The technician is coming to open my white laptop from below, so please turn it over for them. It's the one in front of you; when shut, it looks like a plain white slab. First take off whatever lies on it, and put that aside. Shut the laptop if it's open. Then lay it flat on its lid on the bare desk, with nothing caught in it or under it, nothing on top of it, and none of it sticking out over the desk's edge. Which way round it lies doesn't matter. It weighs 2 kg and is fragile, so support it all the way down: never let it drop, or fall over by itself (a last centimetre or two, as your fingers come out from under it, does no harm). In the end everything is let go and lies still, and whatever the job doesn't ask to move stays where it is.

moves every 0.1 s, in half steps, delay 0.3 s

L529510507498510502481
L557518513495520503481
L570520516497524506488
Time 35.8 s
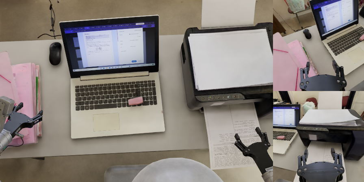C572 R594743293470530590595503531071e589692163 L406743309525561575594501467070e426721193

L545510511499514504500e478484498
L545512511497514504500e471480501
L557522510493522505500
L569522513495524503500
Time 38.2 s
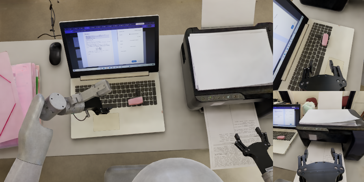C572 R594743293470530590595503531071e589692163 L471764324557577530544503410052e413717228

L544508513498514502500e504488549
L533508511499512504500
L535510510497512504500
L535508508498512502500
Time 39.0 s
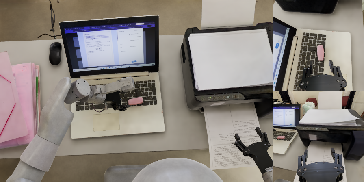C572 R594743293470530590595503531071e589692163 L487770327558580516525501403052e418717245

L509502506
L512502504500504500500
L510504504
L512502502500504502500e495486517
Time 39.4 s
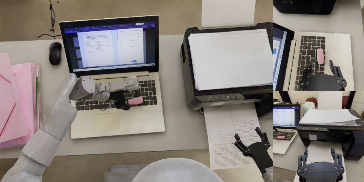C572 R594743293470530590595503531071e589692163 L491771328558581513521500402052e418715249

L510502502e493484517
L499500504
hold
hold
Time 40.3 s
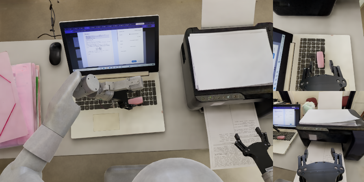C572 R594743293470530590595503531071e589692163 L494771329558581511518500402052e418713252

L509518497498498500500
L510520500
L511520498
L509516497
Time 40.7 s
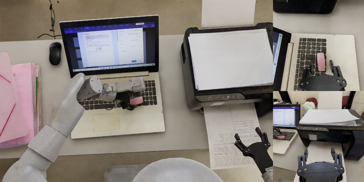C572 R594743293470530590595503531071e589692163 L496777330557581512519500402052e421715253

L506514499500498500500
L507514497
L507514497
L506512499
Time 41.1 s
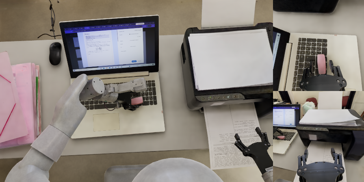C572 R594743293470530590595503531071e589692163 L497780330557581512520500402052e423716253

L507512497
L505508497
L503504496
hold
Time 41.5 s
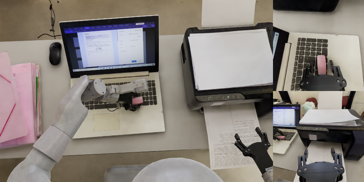C572 R594743293470530590595503531071e589692163 L498782330557581512521500402052e424717253

hold
L502502498500500498460
L500502500500500500460
L500500500500498500461
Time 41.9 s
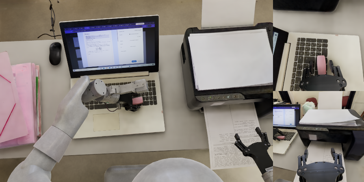C572 R594743293470530590595503531071e589692163 L498783330557581512521500402052e424717253

L500498500500500500475
L500498500500500500475
L500498500500500500475
L484454497
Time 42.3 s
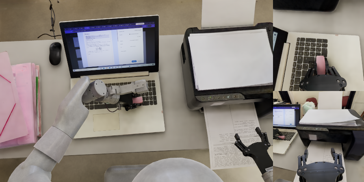C572 R594743293470530590595503531071e589692163 L498783330557581513521500402025e424717253

L470410495
L477434504
L493478505
hold
hold
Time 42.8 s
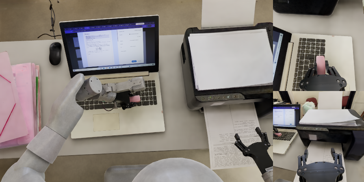C572 R594743293470530590595503531071e589692163 L496775328557581512521499402025e420715252

L527500484
L551502472
L569506463
L542506477
L542504477
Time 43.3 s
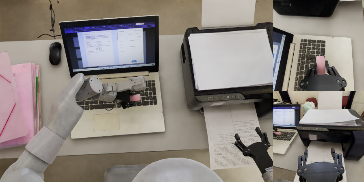C572 R594743293470530590595503531071e589692163 L498772328557581513522500402025e420715252

L553504472
L569504461
L540504476
L542504477
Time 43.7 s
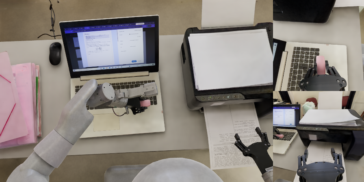C572 R594743293470530590595503531071e589692163 L508773323557581513522500402025e423718251

L553504472
L571504461
L542504477
L543502475
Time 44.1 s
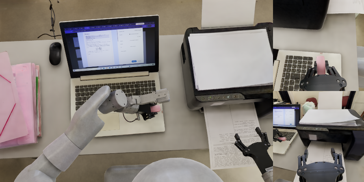C572 R594743293470530590595503531071e589692163 L516773318557581513522500402025e427720250

L553504472
L571504461
L542502477
L540502476
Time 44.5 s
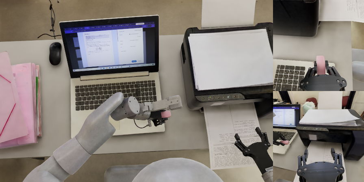C572 R594743293470530590595503531071e589692163 L526774313557581513522500402025e432724250

L553506472
L569504461e551524484
L540504476e535516486
L541510472
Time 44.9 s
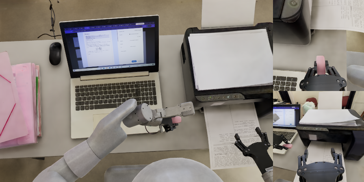C572 R594743293470530590595503531071e589692163 L538775307557581513522500402025e439727249

L551518472
L560516465
L538512478
L523522486
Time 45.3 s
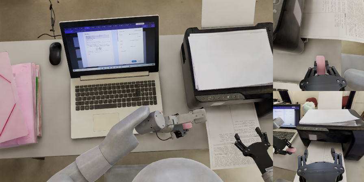C572 R594743293470530590595503531071e589692163 L548776302557581513522501402025e447730247

L516530490
L514530488
L512524492
L511520494
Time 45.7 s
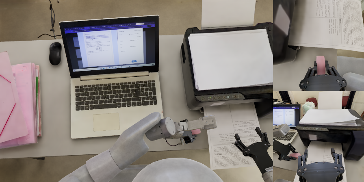C572 R594743293470530590595503531071e589692163 L556779298557581513521500402025e453732245

L509516495
L507512495
L505512495
L507510495
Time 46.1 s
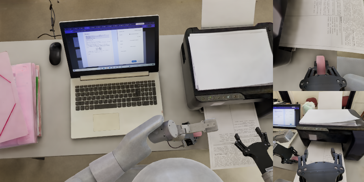C572 R594743293470530590595503531071e589692163 L558784297557581513521500402025e455733244

L507510495
L507510497
L505508497
L502504498
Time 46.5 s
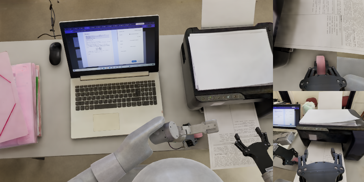C572 R594743293470530590595503531071e589692163 L559786296557581512521500402025e456733243

Le495498505
hold
L498502502
L498502502
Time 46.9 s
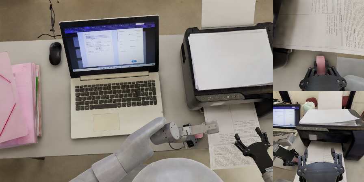C572 R594743293470530590595503531071e589692163 L560787296558581512521500402025e457733243

hold
L500502500500500500527
L500500500500500500527
L500500500500500500522
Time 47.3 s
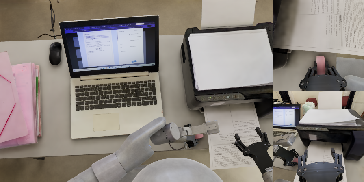C572 R594743293470530590595503531071e589692163 L560787296557581513521500402025e457733243

L500500500500500500506
hold
hold
hold
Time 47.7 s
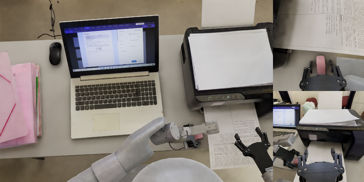C572 R594743293470530590595503531071e589692163 L560787296557581512521500402050e456733243

L486460498
L475420494
L486440500
L497480504
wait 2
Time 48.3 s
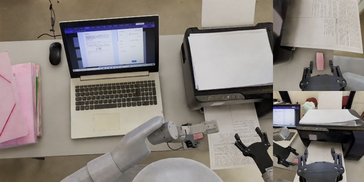C572 R594743293470530590595503531071e589692163 L557778295557581512521500402051e453732244

hold
L482490521500498498460
L465480543501494496460
L456474558502492498462
L471482538502496498480
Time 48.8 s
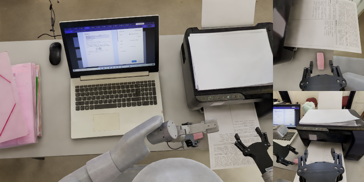C572 R594743293470530590595503531071e589692163 L556777295557581512521500402045e452732245

L471480538502496498495
L464478545500496498500
L456472558503494496500
L471482538
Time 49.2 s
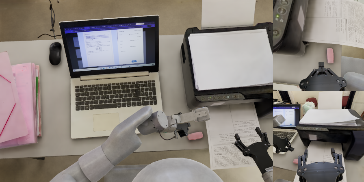C572 R594743293470530590595503531071e589692163 L549773304558580515525500403000e448730248

L469484537500496498500
L464478545500494498500
L454476559502492498500
L472484536
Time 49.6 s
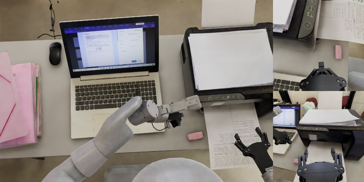C572 R594743293470530590595503531071e589692163 L542769313559579517528500404000e444728251

L467484537500494500500
L462478544500494498500
L452474557502492498500
L467484537e497496506
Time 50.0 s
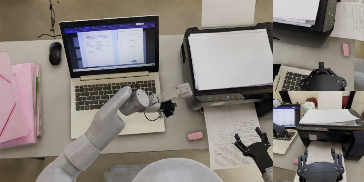C572 R594743293470530590595503531071e589692163 L535765321559578520532500405000e441726253

L470484536500494498500e497496506
L467478541501492496500
L453474553502492498500
L468482535
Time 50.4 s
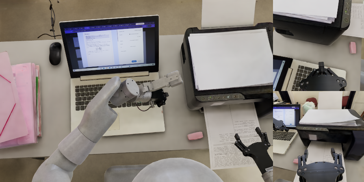C572 R594743293470530590595503531071e589692163 L527760330559577523536500407000e438723256

L466482535500494500500
L461478542500490500500
L451472553502488500500
L468482531500494498500
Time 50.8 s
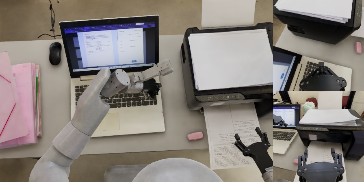C572 R594743293470530590595503531071e589692163 L520756338559576526540500408000e436721258

L466482533500494498500
L459478540500490500500
L449472550502488500500
L468482531500494500500
